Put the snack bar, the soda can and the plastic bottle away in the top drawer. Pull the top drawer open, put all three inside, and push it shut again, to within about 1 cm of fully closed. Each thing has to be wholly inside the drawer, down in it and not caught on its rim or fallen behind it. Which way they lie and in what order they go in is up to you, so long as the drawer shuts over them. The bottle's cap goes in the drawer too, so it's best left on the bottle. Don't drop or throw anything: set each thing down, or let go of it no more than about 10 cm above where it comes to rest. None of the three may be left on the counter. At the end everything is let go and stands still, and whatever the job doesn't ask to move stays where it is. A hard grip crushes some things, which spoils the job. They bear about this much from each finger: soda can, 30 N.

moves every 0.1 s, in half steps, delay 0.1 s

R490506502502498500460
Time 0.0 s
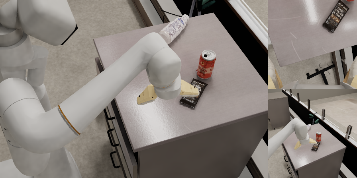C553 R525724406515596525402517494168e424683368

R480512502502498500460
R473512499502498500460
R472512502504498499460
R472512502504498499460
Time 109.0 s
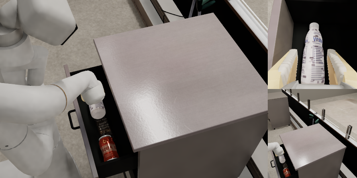C553 R453796469488581557405506471063e408681374

R506470489
R504470489498502500500
R503478493
R502484489500502498484
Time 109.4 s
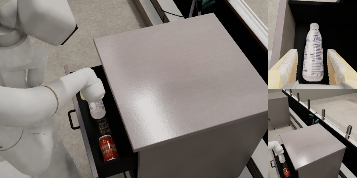C553 R453791467488582556405506470063e402681373

R498486480498502498484
R499484474498502498491
R499484474
R499484474498500500500
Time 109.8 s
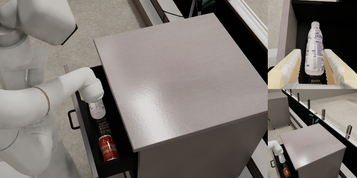C553 R452788463488583555405506471047e397682372

R498484472
R499484476498502498500e460502502
R498486482
R496492480498502498493
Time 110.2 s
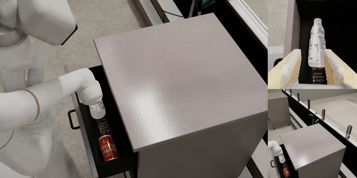C553 R452785458488584553405505470047e390682371

R493496475498500500493
R492498471
R494498471498502498500
R494498471
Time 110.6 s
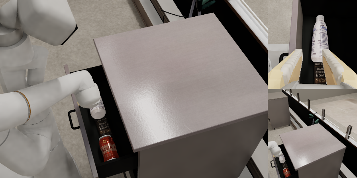C553 R450784453487585552405504470040e385683371

R492498471
R492498471498502500500
R495498476
R495500476498500498494
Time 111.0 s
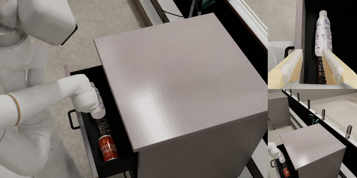C553 R448784447488585551405504470040e379684371

R493500473498500498494
R492498471
R492498471498502500500
R492498471
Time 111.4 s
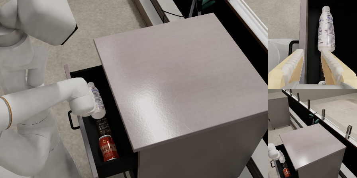C553 R447784442488586549405504470035e374685371

R492498471
R491498473498502498500
R494500479
R495500476498502500493
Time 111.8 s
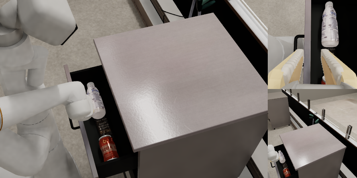C553 R445784437488587548405503470035e369687371

R493498473498502500493
R492498471
R492498471498500498500
R492500471
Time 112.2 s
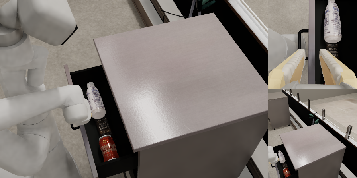C553 R443784431488588547404503471028e365688371

R492500471498502498500
R490498471496502501500
R493498477
R496498478500500498493
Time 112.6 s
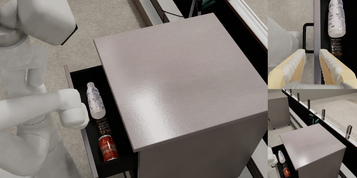C553 R441784426488588545404502471028e361689371

R493500475498500498493
R490500471
R490500471
R492500471498502500500
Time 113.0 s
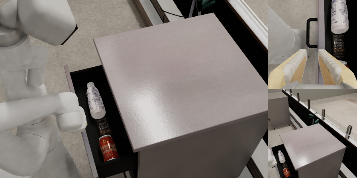C553 R440784421488589544405502470022e358691371

R492500471
R490500471498502498500
R493500477
R493508483498500498500
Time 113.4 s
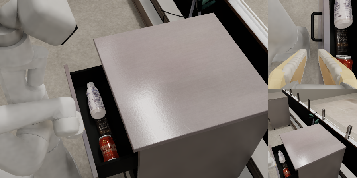C553 R438784415488590542404501471022e354692371

R491520485
R491524487496502501500
R491524487
R491524487
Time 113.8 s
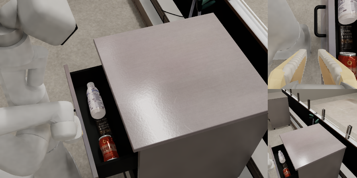C553 R436788412488591541404501471022e353693372

R496526493
R502526500498500498500
R502528502
R502530502
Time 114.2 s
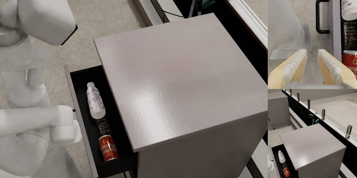C553 R436793411489591540404501471022e354692372

R504530501
R504530501
R502518502
R511506504
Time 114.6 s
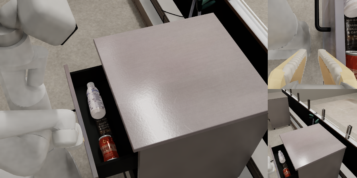C553 R436799411489591540404501471022e358691371

R524502507502500498500
R529500511
R533498512501500496500
R533498514503500495500
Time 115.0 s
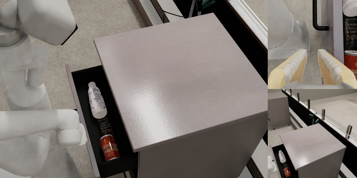C553 R440799412490591539404502471021e363689369

R533498514503500495500
R533498514501500496500
R527498511501500496500
R525498511503500495500
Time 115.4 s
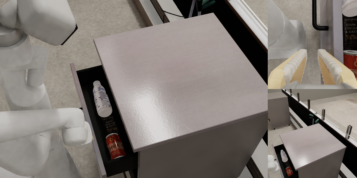C553 R446799414492591540404504471021e369688368

R529498511503500493500
R533498514502500491500
R533498514503500493500
R533498514503500493500
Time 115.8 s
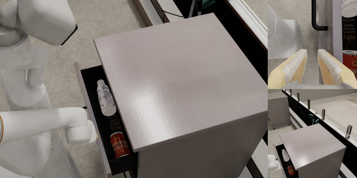C553 R451799415496591541405508471021e372687367

R533498514505500493500
R533496514505500493500
R525498511
R527498511503500493500
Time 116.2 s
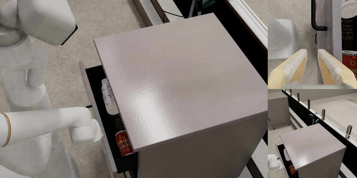C553 R457799417499590543405513471021e377686367

R529498511503500493500
R533496512502500491500
R533496514503500493500
R533496514503500493500
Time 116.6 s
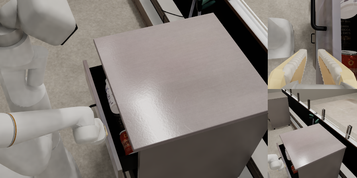C553 R462799419503590544406517471021e381685366

R533498514503500493500
R529498513503500493500
R527496513503502493500
R518496509
